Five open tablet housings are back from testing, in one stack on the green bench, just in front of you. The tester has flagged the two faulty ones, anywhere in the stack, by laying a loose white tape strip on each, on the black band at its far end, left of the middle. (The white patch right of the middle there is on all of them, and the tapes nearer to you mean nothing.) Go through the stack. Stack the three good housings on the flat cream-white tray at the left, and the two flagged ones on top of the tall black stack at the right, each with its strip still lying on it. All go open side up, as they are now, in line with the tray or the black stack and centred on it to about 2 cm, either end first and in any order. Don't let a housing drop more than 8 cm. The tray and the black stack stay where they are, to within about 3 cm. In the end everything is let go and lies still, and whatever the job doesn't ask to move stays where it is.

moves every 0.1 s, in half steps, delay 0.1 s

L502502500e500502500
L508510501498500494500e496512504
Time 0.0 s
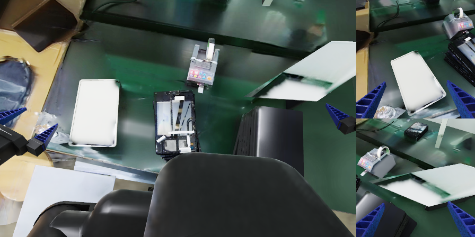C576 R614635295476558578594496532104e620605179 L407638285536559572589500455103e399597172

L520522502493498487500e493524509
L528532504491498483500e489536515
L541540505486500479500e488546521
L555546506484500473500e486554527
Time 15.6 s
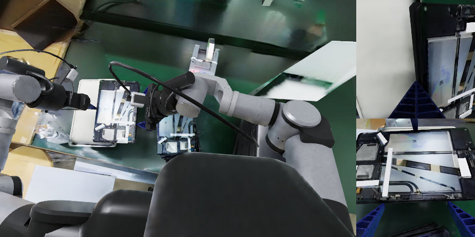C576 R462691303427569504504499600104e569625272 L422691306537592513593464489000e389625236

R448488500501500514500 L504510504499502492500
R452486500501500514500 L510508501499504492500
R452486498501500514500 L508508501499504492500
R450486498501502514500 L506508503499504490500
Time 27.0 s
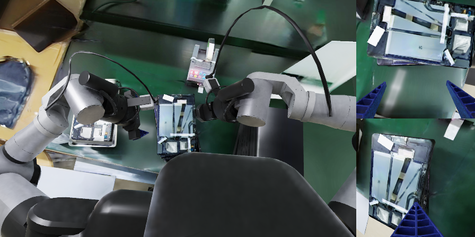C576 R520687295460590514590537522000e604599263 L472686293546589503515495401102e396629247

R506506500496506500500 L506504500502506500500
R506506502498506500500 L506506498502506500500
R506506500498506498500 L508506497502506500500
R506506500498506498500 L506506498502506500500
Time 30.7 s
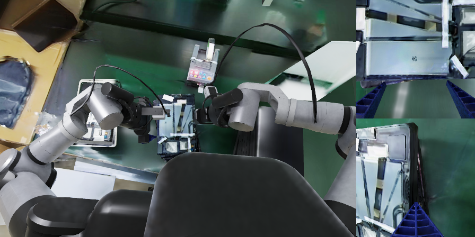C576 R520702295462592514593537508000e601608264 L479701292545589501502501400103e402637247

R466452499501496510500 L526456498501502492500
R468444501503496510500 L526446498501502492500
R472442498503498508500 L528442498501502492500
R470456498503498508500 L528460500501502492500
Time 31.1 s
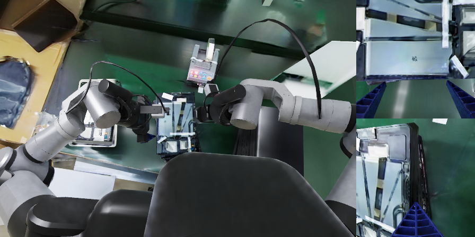C576 R520696295462591514592537508000e602605264 L479695292545589501502500400103e401636248

R470474498501496508500 L526476500501502492500
R470484496501496510500 L526484496501502490500
R468484499503498510500 L526484498501502490500
R468484499503498510500 L526486498501502490500
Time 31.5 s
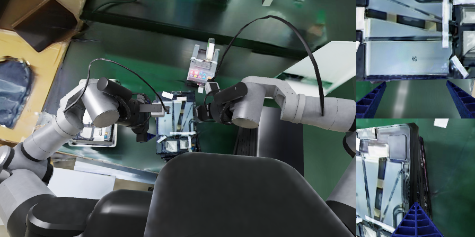C576 R520693295462591514593537508000e602604264 L479692292545589501502500400103e401634249

R470482498501498510500 L526486498501502492500
R470484498501496508500 L528486498501502492500
R470484498501498508500 L526486498501502492500
R468484499503498508500 L526486498501502492500
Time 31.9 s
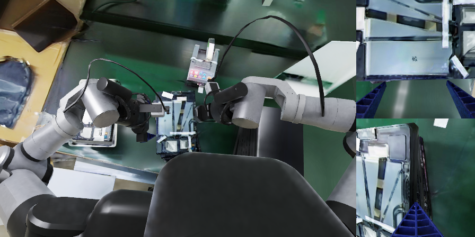C576 R520693295462592514593537508000e602604264 L479692292545589501502500400103e401634249

R470484496503496510500 L526486498501502490500
R470484496501496510500 L526486498501502490500
R470484496501498510500 L526486496501502492500
R468484499501498510500 L526486498501502492500
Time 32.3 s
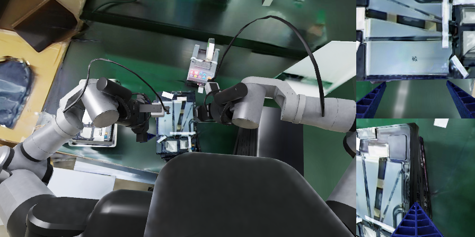C576 R520693295462591514592537508000e602603264 L479692292546589501502500400103e401634249

R468484499503498510500 L526486498501502492500
R480462496503498508500 L538464497501502490500
R491440493501498508500 L550442494501504490500
R513428487501500508500 L570428492503506488500
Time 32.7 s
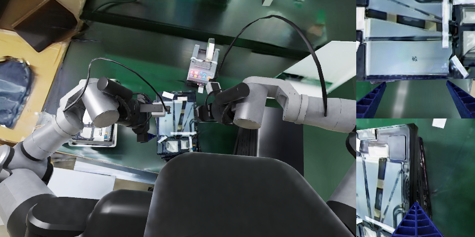C576 R522689294462592514593537507000e605600262 L481689291546589501502500400103e402634251

R529428482503502508500 L583426489503508486500
R540430477503502508500 L595426484503510484500
R546428474503502508500 L599426484503510484500
R552428474502504506500 L603424482501510484500
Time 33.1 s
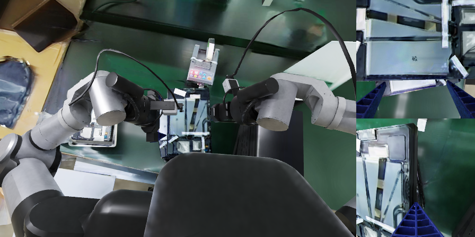C576 R533679291462591516593537504000e613592254 L493678290549587500499500400103e407633258

R552430474500504506500 L601424482501510486500
R552432474500502506500 L601424482503510486500
R552432476502504506500 L601424484503510486500
R552432476502504506500 L599424482501508484500
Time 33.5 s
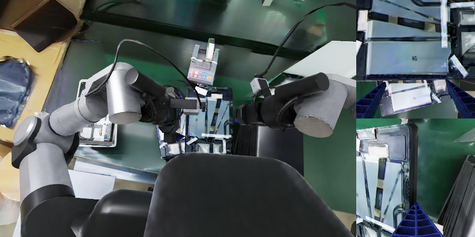C576 R551665286464592517593537499000e622581235 L511665286553585497494500400103e421631270

R554434476500504506500 L599424482499508484500
R552438476500504506500 L597428482499508486500e564462547
R550444478500506506500 L595432482501508486500e562458541
R531462483500504506500 L575450488501506486500
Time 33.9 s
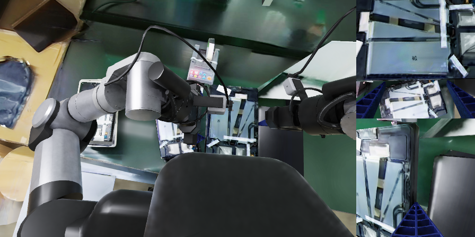C576 R566654281464592519593537496000e625573219 L526653283557582493489500401103e432627278

R513480489 L557468489501504488500
R505486490500502506500 L549476488499504488500
R507488487 L549474488499504488500
R501488490 L543474488499504488500
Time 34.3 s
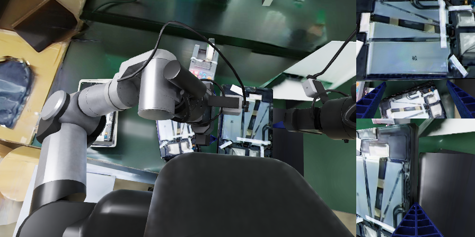C576 R572651279465592519593537494000e624570212 L532651282558581492487500401103e438625281

R501492490 L545480488499502488500
R503496490500502506500 L547484488499502490500
R507498487 L549484486499504490500e523494506
R503498488 L547482488501504488500
